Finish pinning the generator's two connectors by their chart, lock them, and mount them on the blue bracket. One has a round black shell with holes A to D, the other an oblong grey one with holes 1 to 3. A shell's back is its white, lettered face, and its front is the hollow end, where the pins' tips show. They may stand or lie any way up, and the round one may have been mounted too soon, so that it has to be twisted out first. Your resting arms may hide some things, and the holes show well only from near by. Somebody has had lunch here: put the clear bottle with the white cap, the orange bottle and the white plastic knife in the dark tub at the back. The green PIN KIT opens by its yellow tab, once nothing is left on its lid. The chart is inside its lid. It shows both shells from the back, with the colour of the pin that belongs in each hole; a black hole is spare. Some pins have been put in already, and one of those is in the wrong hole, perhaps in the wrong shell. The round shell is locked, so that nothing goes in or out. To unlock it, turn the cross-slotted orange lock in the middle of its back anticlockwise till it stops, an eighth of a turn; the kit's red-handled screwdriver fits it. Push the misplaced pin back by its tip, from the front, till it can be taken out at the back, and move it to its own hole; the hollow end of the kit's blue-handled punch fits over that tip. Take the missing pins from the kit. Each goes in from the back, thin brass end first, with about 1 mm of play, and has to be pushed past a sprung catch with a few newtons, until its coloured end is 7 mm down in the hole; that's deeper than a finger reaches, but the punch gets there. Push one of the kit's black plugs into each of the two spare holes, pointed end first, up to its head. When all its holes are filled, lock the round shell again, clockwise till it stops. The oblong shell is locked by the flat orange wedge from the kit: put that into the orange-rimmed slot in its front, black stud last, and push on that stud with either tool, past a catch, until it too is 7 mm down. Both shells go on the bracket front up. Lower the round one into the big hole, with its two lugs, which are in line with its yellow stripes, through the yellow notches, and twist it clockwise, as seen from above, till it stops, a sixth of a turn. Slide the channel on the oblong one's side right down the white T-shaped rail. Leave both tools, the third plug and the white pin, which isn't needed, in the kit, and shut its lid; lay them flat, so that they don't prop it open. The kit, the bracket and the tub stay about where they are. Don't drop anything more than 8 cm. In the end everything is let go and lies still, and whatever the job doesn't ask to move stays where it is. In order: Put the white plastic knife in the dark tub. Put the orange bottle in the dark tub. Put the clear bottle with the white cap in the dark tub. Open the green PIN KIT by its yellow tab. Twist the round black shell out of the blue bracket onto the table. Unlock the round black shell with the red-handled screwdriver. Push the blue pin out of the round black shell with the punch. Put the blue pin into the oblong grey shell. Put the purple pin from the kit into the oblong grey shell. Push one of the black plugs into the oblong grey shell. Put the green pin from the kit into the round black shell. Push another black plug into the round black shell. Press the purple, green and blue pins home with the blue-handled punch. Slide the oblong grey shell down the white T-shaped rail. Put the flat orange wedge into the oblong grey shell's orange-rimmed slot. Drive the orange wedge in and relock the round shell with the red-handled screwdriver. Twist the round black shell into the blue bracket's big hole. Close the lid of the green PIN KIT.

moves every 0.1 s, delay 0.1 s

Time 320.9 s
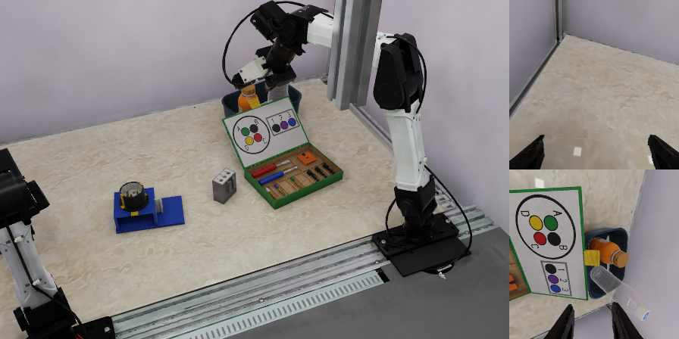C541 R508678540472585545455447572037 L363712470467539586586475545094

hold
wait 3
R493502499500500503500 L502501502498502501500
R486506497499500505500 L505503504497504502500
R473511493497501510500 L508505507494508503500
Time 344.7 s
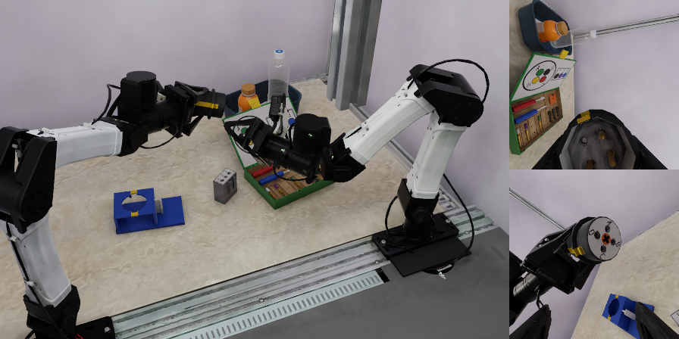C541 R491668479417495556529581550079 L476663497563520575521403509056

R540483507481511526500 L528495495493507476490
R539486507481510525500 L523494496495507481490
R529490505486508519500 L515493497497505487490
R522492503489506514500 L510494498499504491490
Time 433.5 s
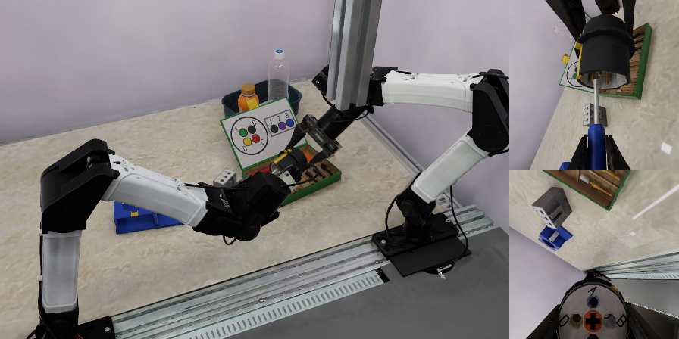C541 R523690476431569477566546441056 L505691456512534593556575465015

L496513499497501508490
L498511499498501507490
L499509499498501505490
L500506499499501503490
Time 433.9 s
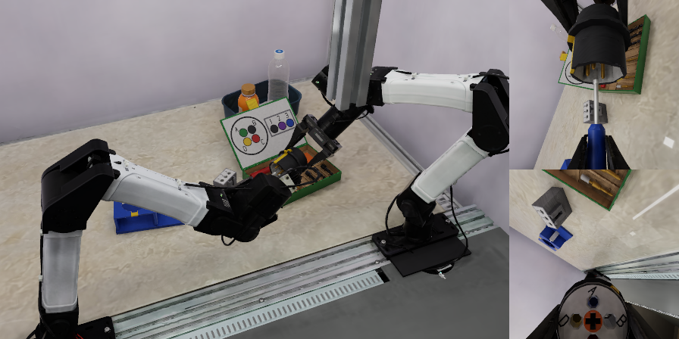C541 R523690476431569477566546441056 L504693456511537592552577464015

L501503500
hold
hold
L502499500
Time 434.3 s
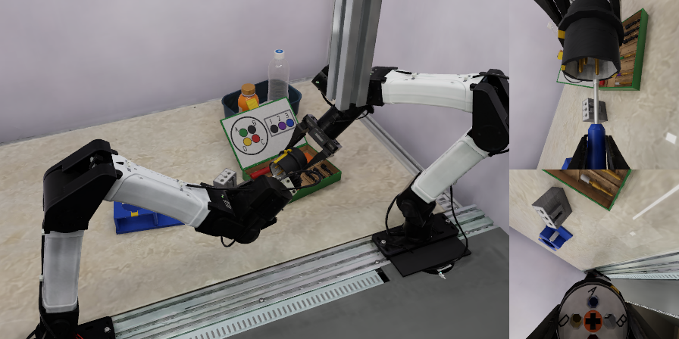C541 R523690476431569477566546441056 L504694456510538592550578463015

L502499501
L503499501
L504499501
L503498501
L503497501
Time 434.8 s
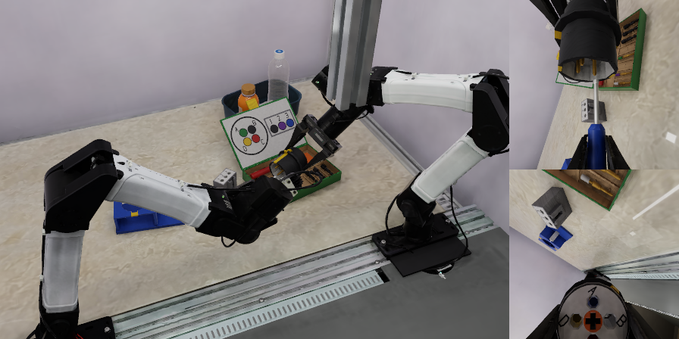C541 R523690476431569477566546441056 L504694456510538592549578462015

L502497501
L501497501
L501498501
L501498501
L501498501
hold
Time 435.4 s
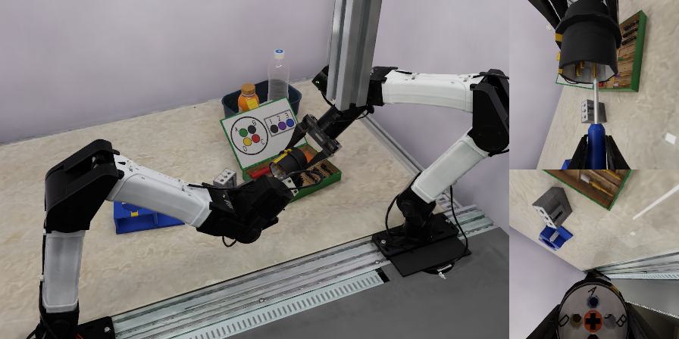C541 R523690476431569477566546441056 L505694456511538592550578462015

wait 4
L500500501
L501500502
L501499503
L501500503
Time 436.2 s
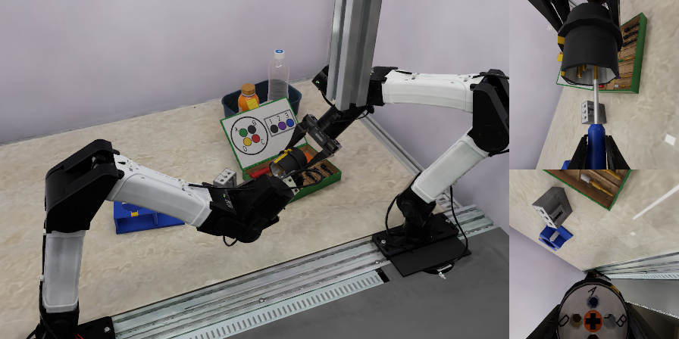C541 R523690476431569477566546441056 L505693456511537592550578463015

L500500503
L500500503
L500500503
L500500502
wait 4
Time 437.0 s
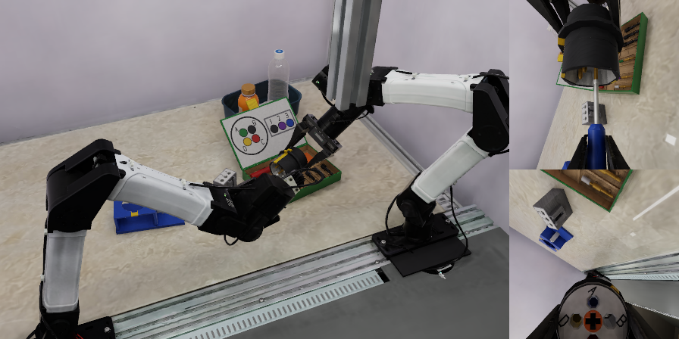C541 R523690476431569478566547441056 L505694457511537592550578463015

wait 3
L502500501
L503499502
L505499504
L506498506
R499499497 L507497507
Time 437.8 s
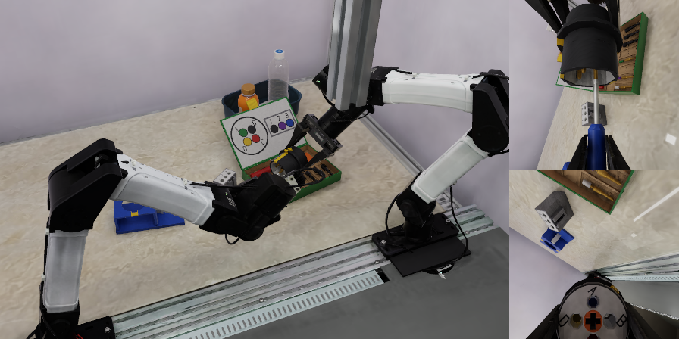C541 R524690477431569479565547440056 L506694458510538592550578463015

R499499496 L509496507
R498498495498498501490 L508495506
R498497494498497502490 L510494506501501497490
R497496493498497502490 L511493507501501496490
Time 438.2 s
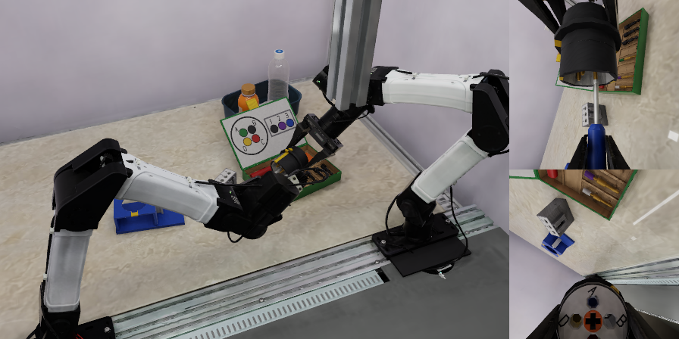C541 R524691478432571481565546440056 L506695459508538592548580462015

R496496493498497503490 L511493507501501496490
R497496494498497502490 L510493506501501496490
R498497497 L506496504
L504498502
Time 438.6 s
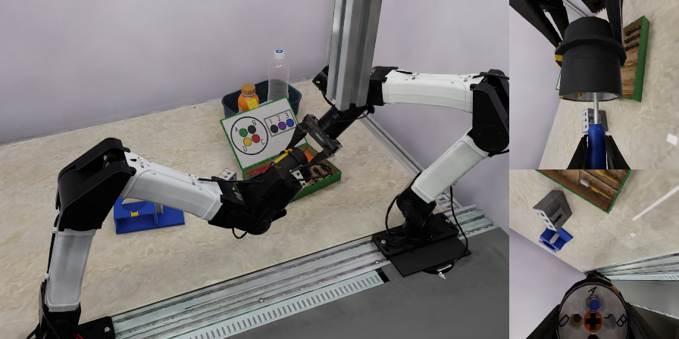C541 R524690476431569478566546440056 L509693461510538592549579463015

L504498502
L504498502
L504498502
L504498502
L504498502
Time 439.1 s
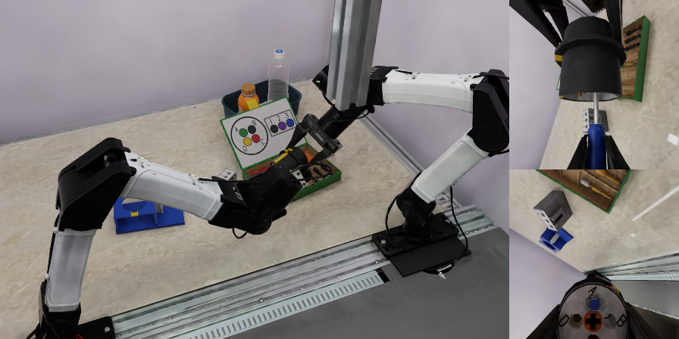C541 R524690476432570478566546440056 L509693461509537592549579463015

L503499502
L503499501
L503499501
L503499501
L503498501
L503498501
L503498501
L503498501
L502498501
L502498501
L502498501
L502498501
L502498501
L502498498
L501499495
L496500491
L491501486
L485502480
L479503475
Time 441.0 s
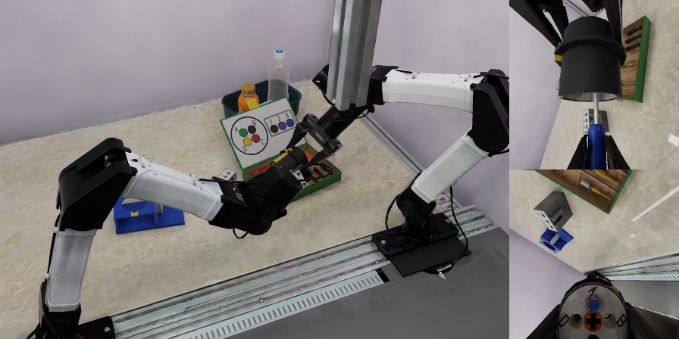C541 R524690476432570478566546440056 L509693461510537592549579463015

L470503470499501499490
R500501504 L463505467
R502505508504503498490 L457505477493501499490
R503505509504504498490 L452505489489502497490
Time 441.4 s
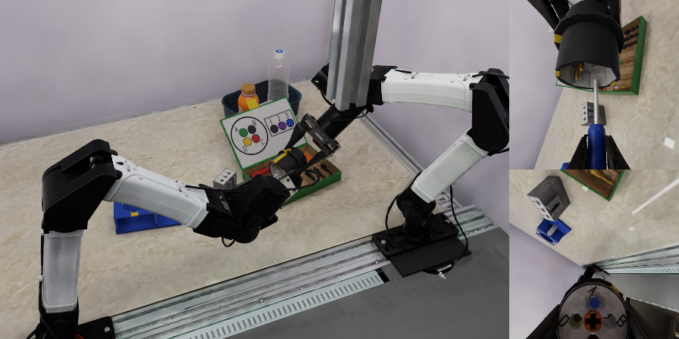C541 R523688474431567473567546441056 L504694455513537592552577462015

R503506508504504497490 L450503503483503493490
R503506508503504497490 L448503512480504491490
R503506507503504497490 L456507520477506490490
R503505505502503498490 L467514520475509490490
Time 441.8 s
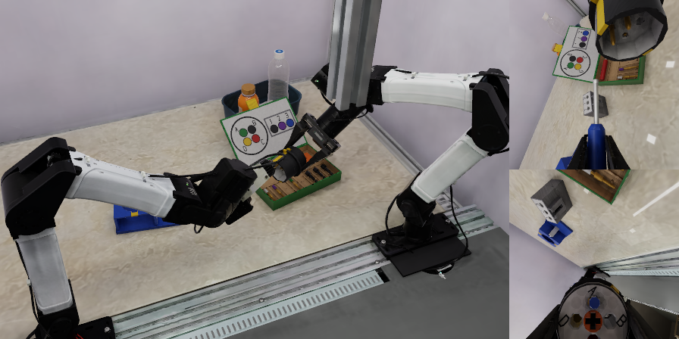C541 R522689475431567475566547442056 L492690460520545587559565452015

R503504503 L483522521475511492490
R502503501 L495524522475513493490
R502502499 L505517515479512494490
R502503499 L513517517481512494490
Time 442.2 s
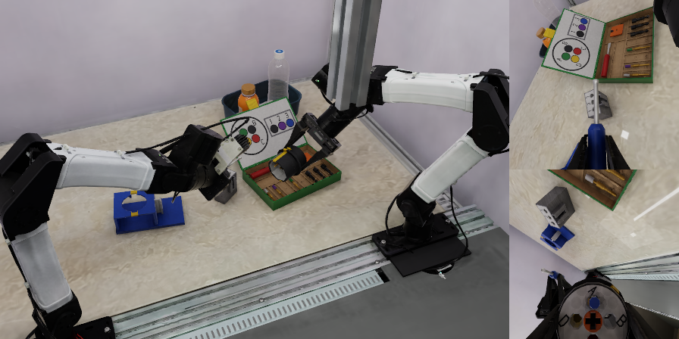C541 R523689476431569478566548442056 L484692473531557576564547439015

R502503499 L514521517481511496490
R501504498 L515522521480510496490
R501503498 L509519512484507498490
R500501498 L510518510484507498490
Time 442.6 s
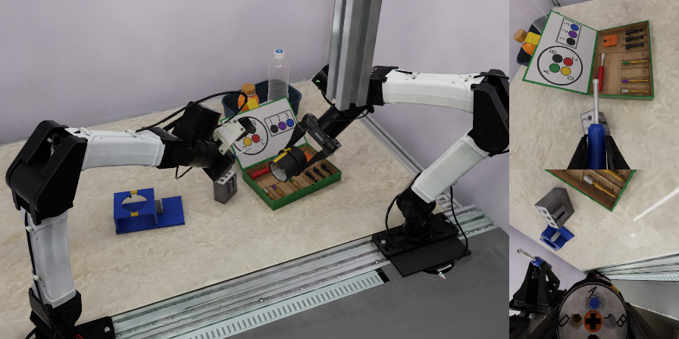C541 R523689476431569478566547442056 L489693485541563566563532429015

L514518509484508498490
L517517517483507497490
L519521520483506497490
L520525515483505498490
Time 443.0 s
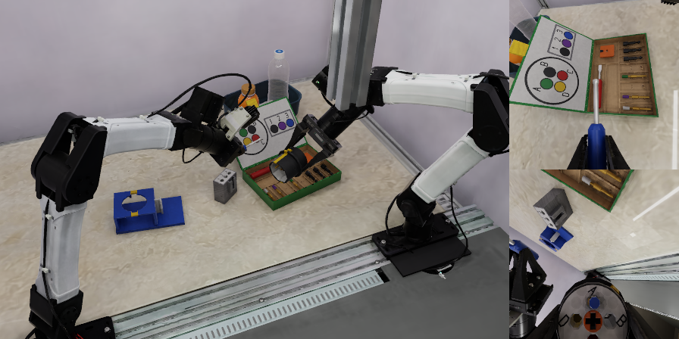C541 R523690476431569478566547441056 L494695495549566557560522423015

L522524508484505499490
L528525502485505499490
L530527499485504499490
L532528499486503499490
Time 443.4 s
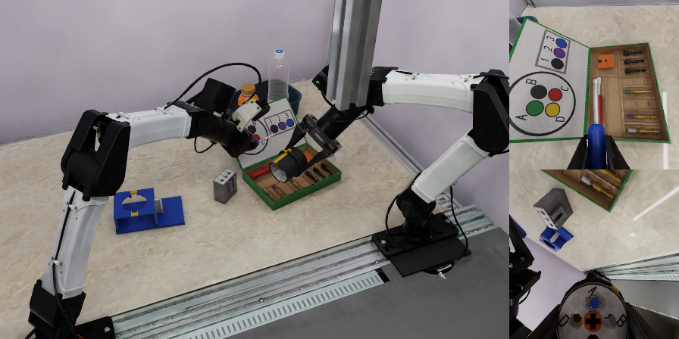C541 R523690476431569478566547441056 L502699504555567550557514419015

L532532496486502500490
L528534492486501501490
L525532487487501501490
L523527483488502502490
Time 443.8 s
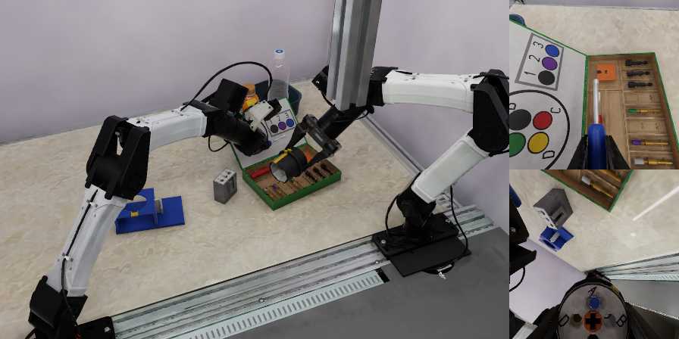C541 R523690476431569478566547441056 L510705511557568546557508418015

L517524481489501502490
L513521482490501502490
L509521480491501502490
L508521481492501502490
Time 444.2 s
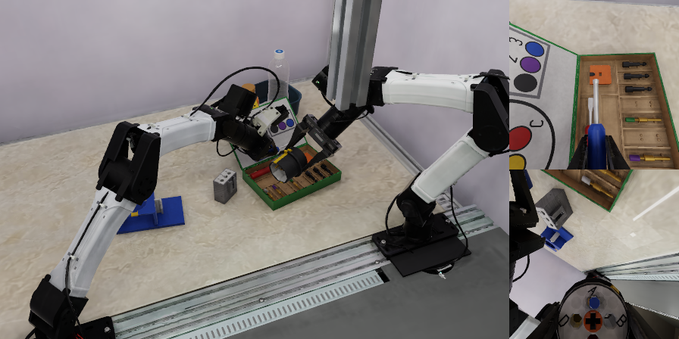C541 R523690476431569478566547441056 L514710512559569543556504417015

L508520481492501502490
L508518482493500502490
L508519482493500502490
L508519482494500502490
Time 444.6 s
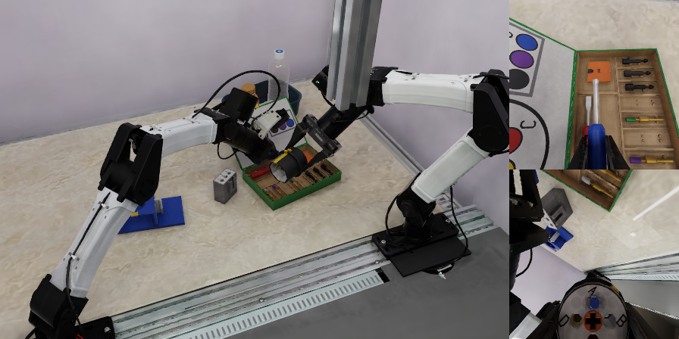C541 R523690476431569478566547441056 L515713512558570542556503417015

L507517482494501502490
L506516482494501502490
L505517481493501503490
L505517481493501503490
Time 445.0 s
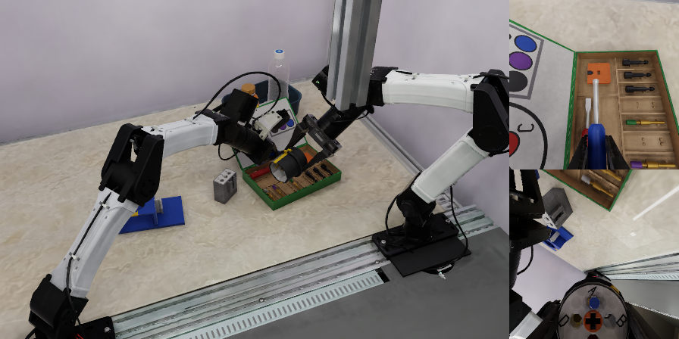C541 R523690476431569478566547441056 L515713512559569542556503417015

L505517481493500503490
L505516481493500503490
L504515482494500503490
L501513485494500503490
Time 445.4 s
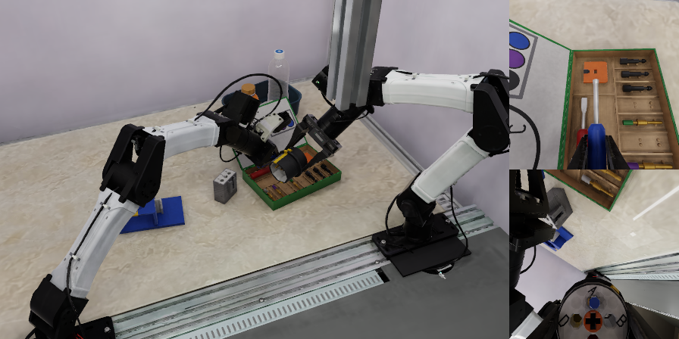C541 R523690476431569478566547441056 L517715510559570541555502417015

L497508491496500502490
L495501498
L495498502
L497495503
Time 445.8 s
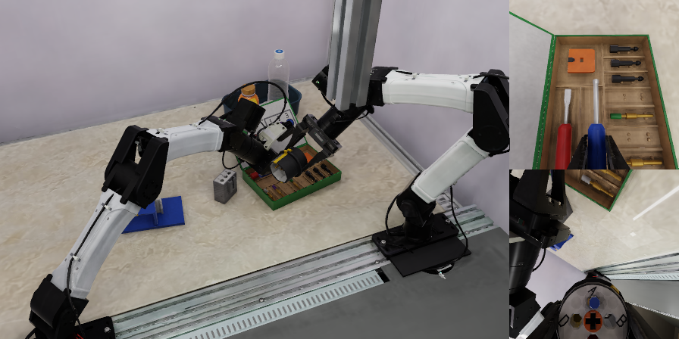C541 R523690476431569478566547441056 L517719506558573537555499416015

L498493503
L499493502
L500493502
L500494502
L500493501
L500494501
L500494501
L498496503502500500490
L495498505
L495504505502499500490
L495509506
L497510506503499500490
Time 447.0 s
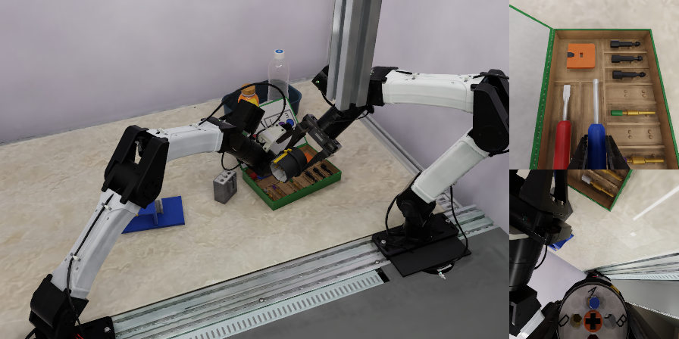C541 R523690476431569478566547441056 L516721506557574536555498417015

L500509507504499499490
L501509507504500499490
L500510507503500499490
L500509506503500500490
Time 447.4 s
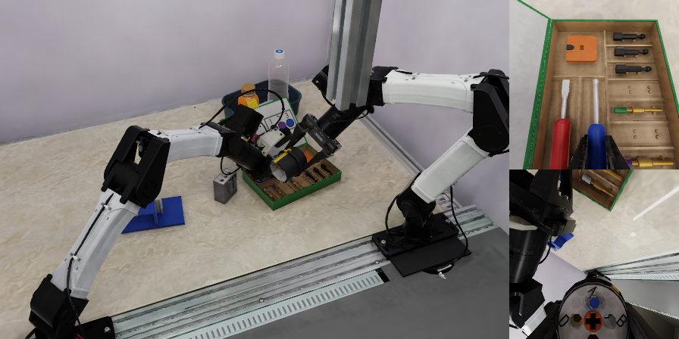C541 R523689476431569478566547441056 L516723506557574536555498417015

L500510506
L499511505
L499511504
L498511504
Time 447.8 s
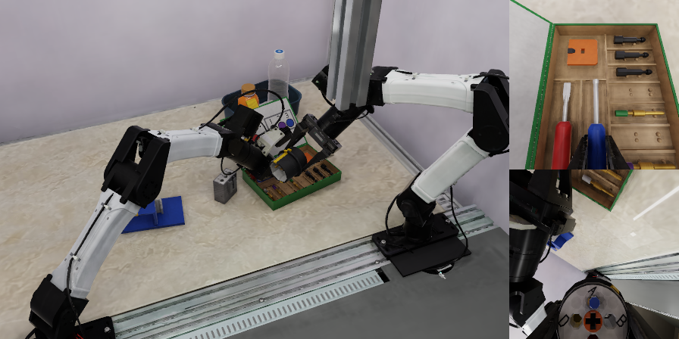C541 R523689476431569478566547441056 L516723506558573537555499417015

L498512504
L498511503
L498511503
L498511503501500501514
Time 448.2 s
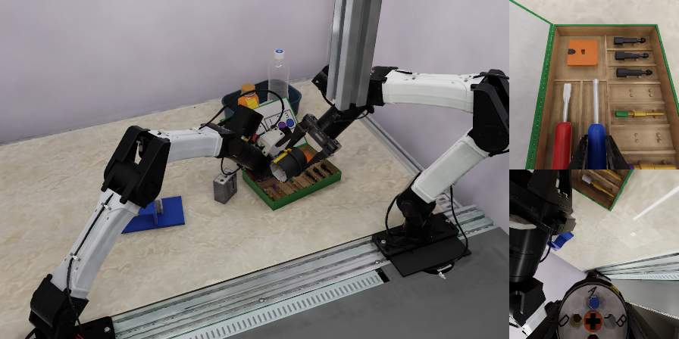C541 R523689476431569478566547441056 L517723507558572538555499417015

L498510503501500501512
L498509503500499501511
L498510501
L498510499
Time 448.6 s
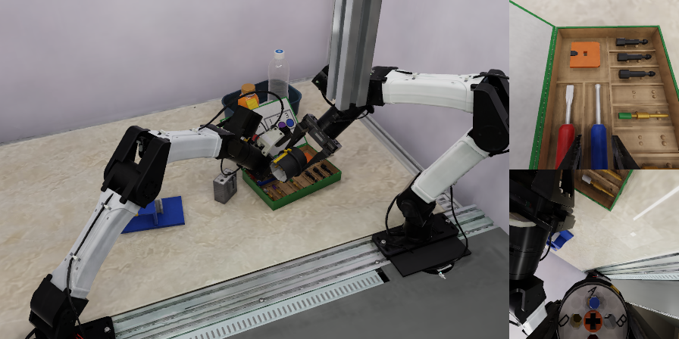C541 R523689476431569478566547441056 L516724508558571539555500417026

L499507499
L500503499
hold
R498502500502498499490 L500486499
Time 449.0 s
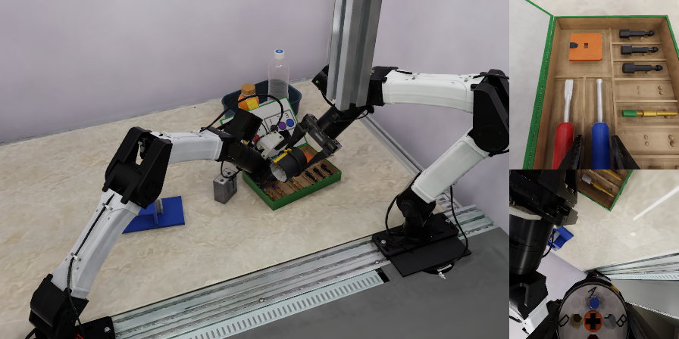C541 R523689476431569478566547441056 L516726508557573539556500417026

R496504500504497499490 L500474499
R492508501510494497490 L499462499
R488514502516490496490 L499448500
R483516504522488495490 L489441501502501497500
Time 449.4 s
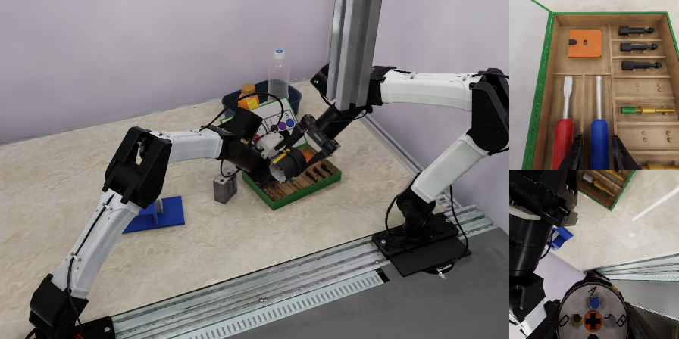C541 R522690475432570477568547444056 L515725507556574537556500417026

R481518508526487496490 L478439500502502496500
R486513509521491497490 L478447499502502496500
R487510510521492498490 L471447497502503495500
R487509510520493498490 L469451493503505494500
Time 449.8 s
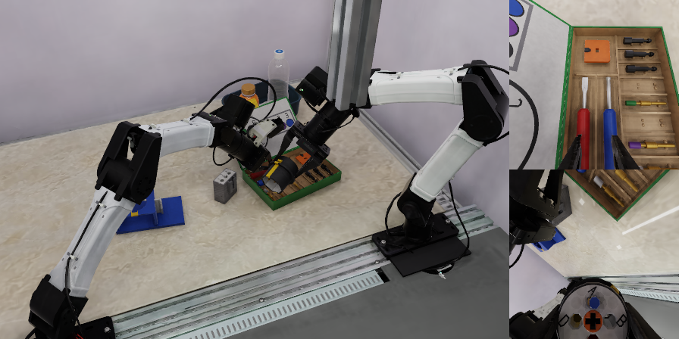C541 R518695475438576481576552461056 L510717509556574538557500418026

R485509508521492498490 L467458487502507493500
R484511507521491498490 L465456487503507492515
R484511508522491498490 L465452488506507490515
R484509508521491498490 L468451487507507490510
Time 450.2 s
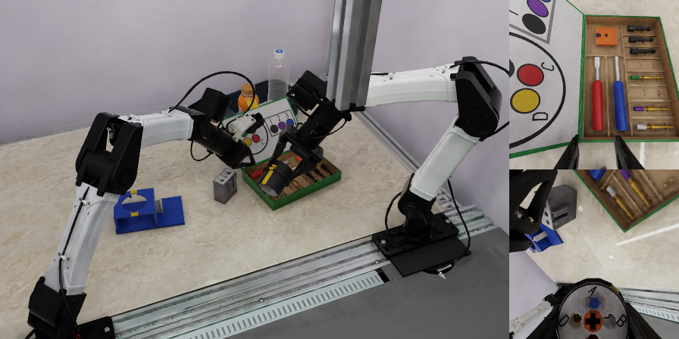C541 R515697475441580486580555476056 L497713506557574535556496417036

R483508508522490498490 L469452483508508489519
R483507508522490498490 L470454481509508489519
R484507507522491498490 L471458479509508489513
R484508506522491498490 L471461476509508489500
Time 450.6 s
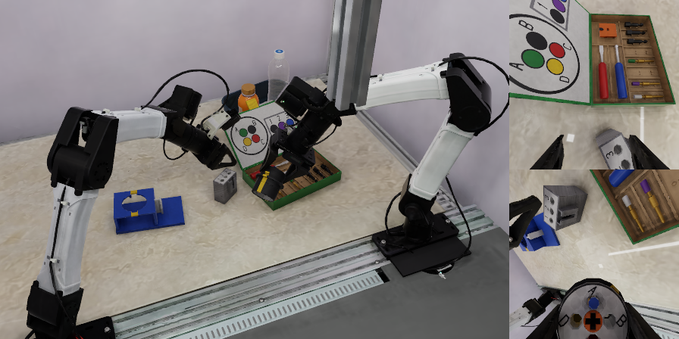C541 R510700474445583492583555493056 L484708502562570535553495416059

R483507506522491498490 L472462475510508489500
R483507507522491499490 L474464474510508490500
R482506507523490499490 L474466471510508490500
R482506505524490499490 L475467469511508490500
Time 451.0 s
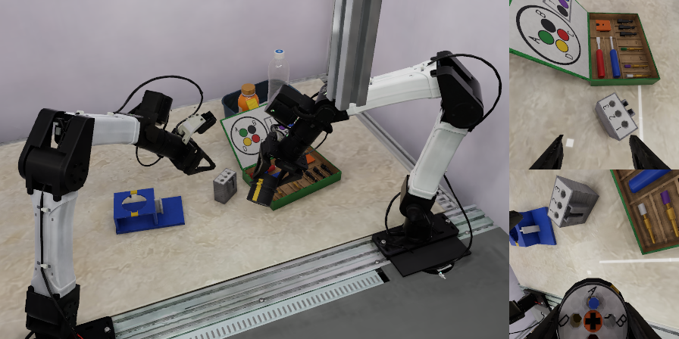C541 R506702473447585499584553510056 L472704495567565536551494414059

R483505505522491499490 L480471471510507491500
R481505504524490499490 L487473476509507492500
R480505504526489499490 L493474481509507492500
R477505502528488498490 L499478486507506493500
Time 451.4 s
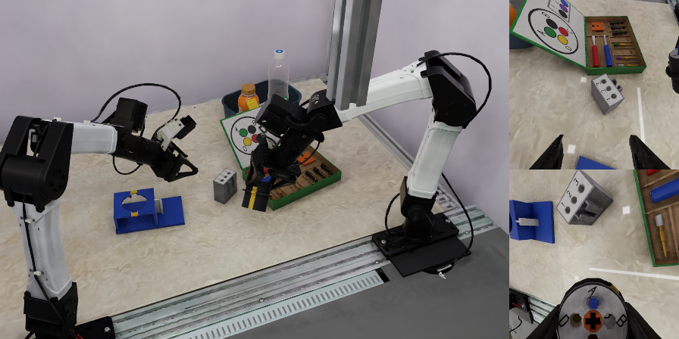C541 R502705471449586506583548527056 L464701488571560537549496413059

R476504500530487498490 L501481489505505495500
R476503499531487498490 L504480494505504496500
R478502499531487499490 L505480495505504496500
R479501498531487499490 L505481495504504496500
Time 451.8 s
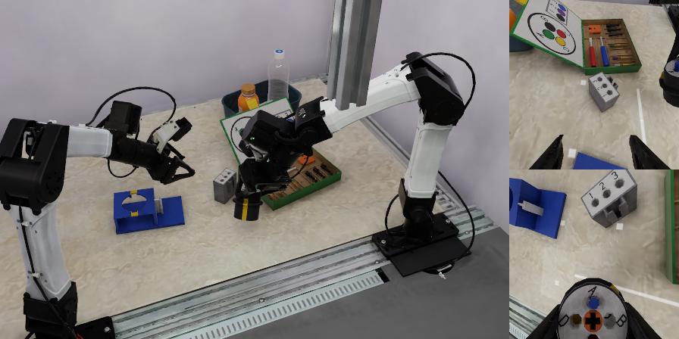C541 R496708467450585515578537550056 L463701486572558537548497412059

R479500498532488499490 L505481494504504496500
R478499496532488500490 L504483495503503497500
R479498495532488500490 L503488496502502498500
R481499496530490500490 L501496498
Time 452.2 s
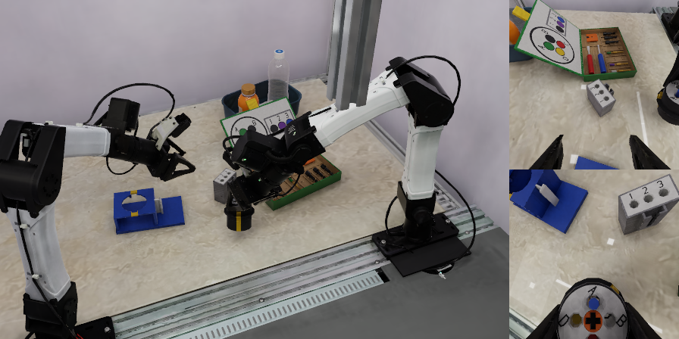C541 R491710461448582526569522569056 L464697485575555538545499411059

R484499497528492501490 L501502499
R487504501524495502490 L500504500
R491507505519498502490 L500504500
R494505509515501503490 L500504500
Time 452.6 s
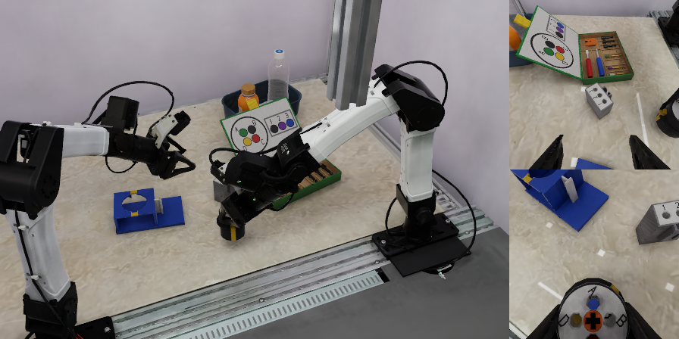C541 R487712457445577533560508579056 L464695485576554538545500411059

R498508511512502502490 L500504500
R501510510510503501490 L499504500
R504513509509503501490 L500504500
R506515509509503499490 L500504500
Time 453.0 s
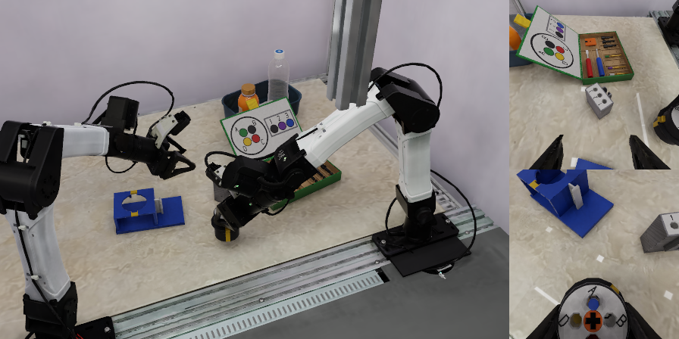C541 R484713457443574536559507580056 L464695485576554538545500411059

R507515509509503499490 L500504500
R506514509508503500490 L499504500
R506513508508502500490 L499503500
R507512508508502500490 L499503500
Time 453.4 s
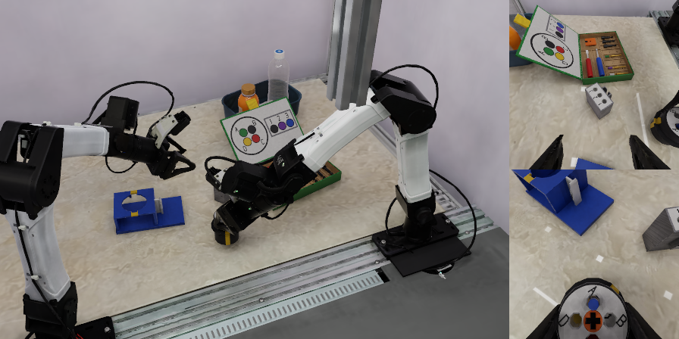C541 R484717457443574536559506580056 L464695485576554537545500411059

R506511508508502499490 L500503500
R506508508508503500490 L500503501
R506507508508503499490 L500502501
R507506509508503499490 L499502501
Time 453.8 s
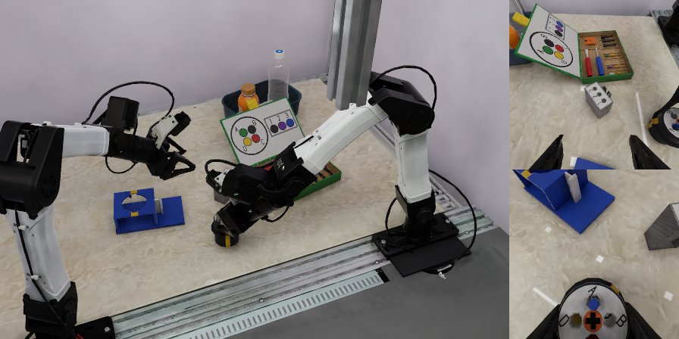C541 R484718457443574536559506580056 L464696485576554537545499411059

R507506509508503499490
R507505509508503499490
R507505508508503499490
R506503507506502499490
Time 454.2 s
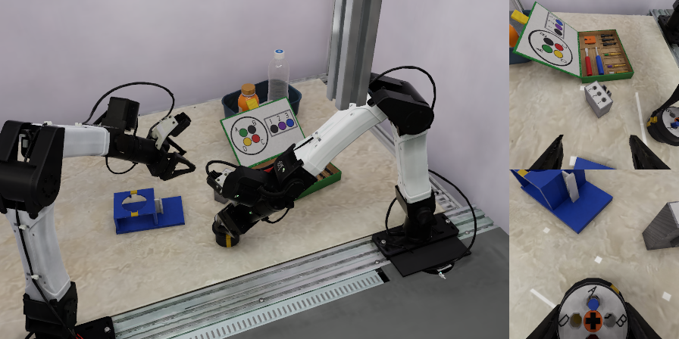C541 R484719457443573538560504580056 L464696485575554537545499411059

R505503506504502499490
R504502506503501499490
R503502504
R502502502
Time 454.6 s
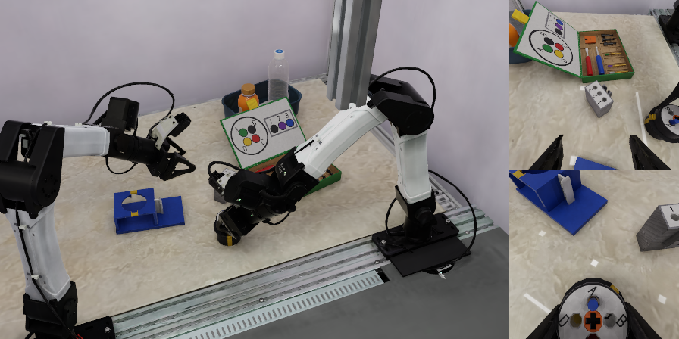C541 R485719459443571542561501580056 L464696485575555537545499411059

R502502501
R501501501
R501501501
R501502501
R501502500
R501501500
R501501500
R501501500
R501501499
R501501499
R501501499499500499524
R501501499499500499524
